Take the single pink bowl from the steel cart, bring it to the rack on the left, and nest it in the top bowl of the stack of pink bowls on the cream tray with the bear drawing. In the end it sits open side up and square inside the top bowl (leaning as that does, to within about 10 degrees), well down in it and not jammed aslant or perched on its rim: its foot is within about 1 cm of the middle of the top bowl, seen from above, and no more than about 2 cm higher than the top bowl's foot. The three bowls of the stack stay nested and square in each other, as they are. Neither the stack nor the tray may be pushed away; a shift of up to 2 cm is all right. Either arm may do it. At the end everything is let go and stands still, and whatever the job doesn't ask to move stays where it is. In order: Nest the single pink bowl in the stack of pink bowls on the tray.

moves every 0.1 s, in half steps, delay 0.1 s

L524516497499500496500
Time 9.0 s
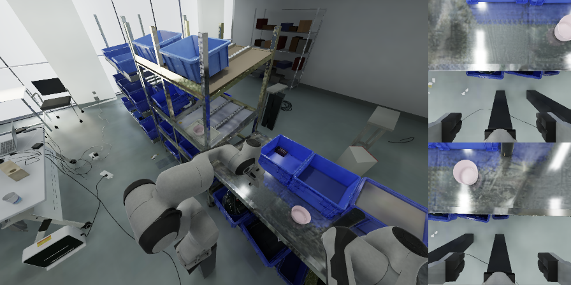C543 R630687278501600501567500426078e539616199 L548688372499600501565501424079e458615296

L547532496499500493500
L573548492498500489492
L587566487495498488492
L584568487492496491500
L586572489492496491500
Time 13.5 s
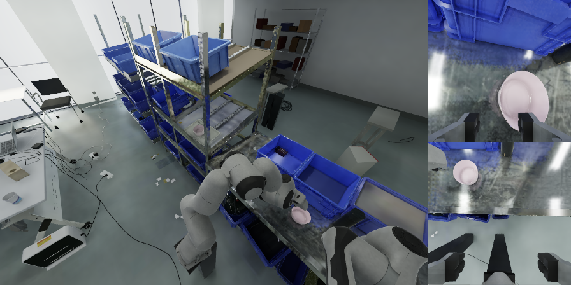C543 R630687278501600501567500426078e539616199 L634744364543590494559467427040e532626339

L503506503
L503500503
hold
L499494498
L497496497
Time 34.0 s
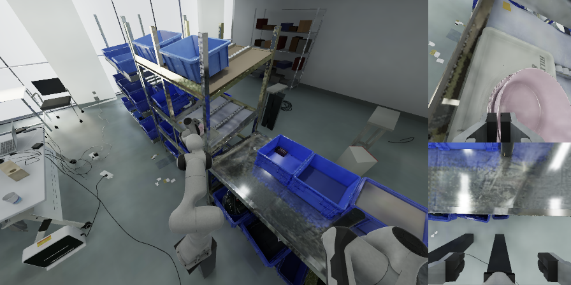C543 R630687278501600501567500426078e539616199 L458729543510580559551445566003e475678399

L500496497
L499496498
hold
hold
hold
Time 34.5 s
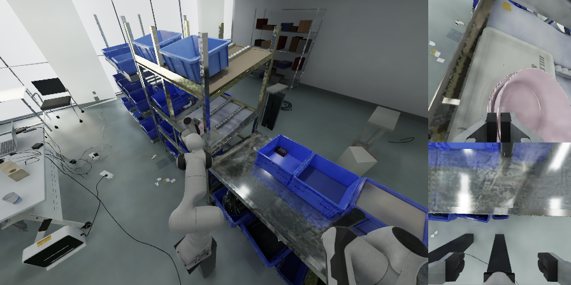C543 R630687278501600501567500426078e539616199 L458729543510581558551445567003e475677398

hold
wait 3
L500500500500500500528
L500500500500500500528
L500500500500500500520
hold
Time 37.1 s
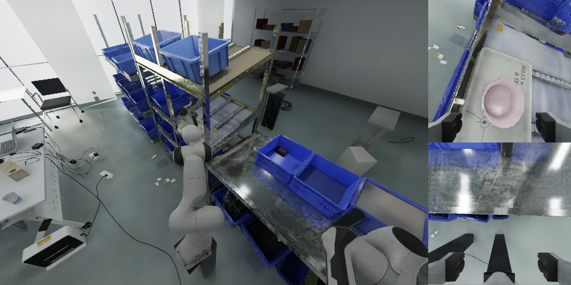C543 R630687278501600501567500426078e539616199 L454705536510580559549445567078e475656392

L497504497
L497502497
hold
hold
hold
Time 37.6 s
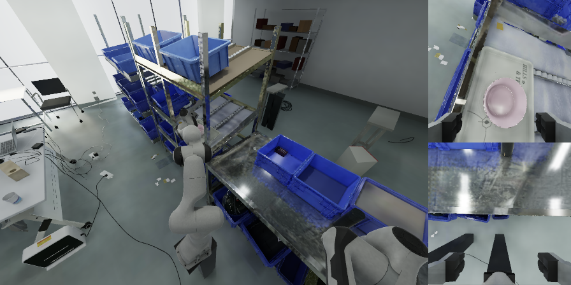C543 R630687278501600501567500426078e539616199 L454706536510581558551446567078e475656392

hold
hold
hold
hold
hold
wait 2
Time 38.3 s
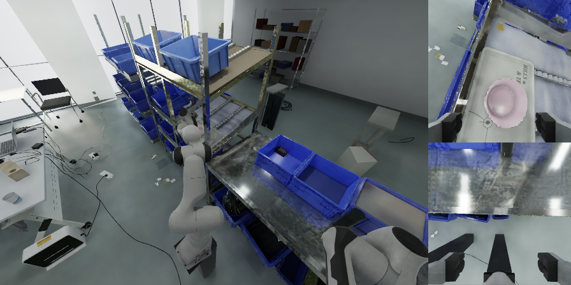C543 R630687278501600501567500426078e539616199 L454706536510581558551446567078e475656392

hold
hold
hold
hold
hold
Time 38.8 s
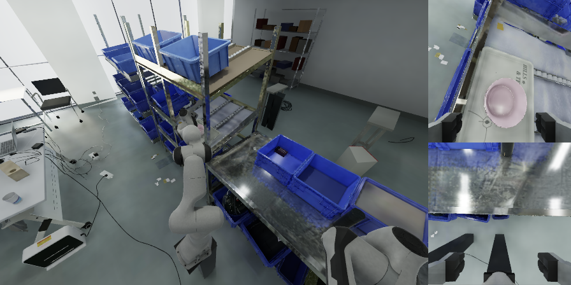C543 R630687278501600501567500426078e539616199 L454706536510581558551445567078e475656392

hold
hold
hold
hold
hold
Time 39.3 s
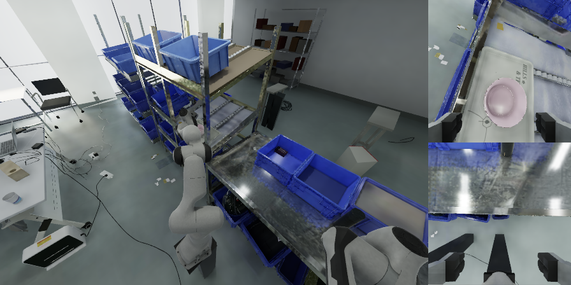C543 R630687278501600501567500426078e539616199 L454706536510581558551445567078e475656392

done
